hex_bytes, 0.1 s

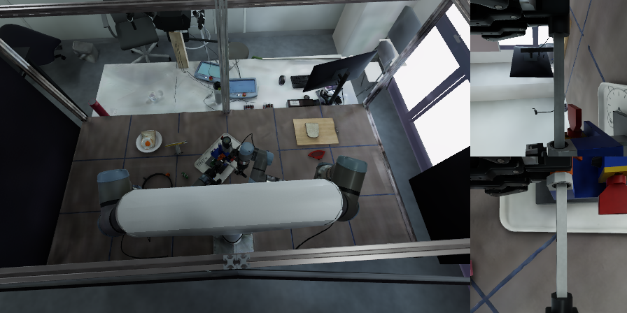R 36 1483 569, -10 99 -9, 62 13 78, 19. L -81 1483 655, 62 12 77, -9 99 -9, 20. Camera 1651, 0 91 42, 100 0 0

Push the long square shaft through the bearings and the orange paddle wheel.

80F800802800800800FFB800800800800800800FFF
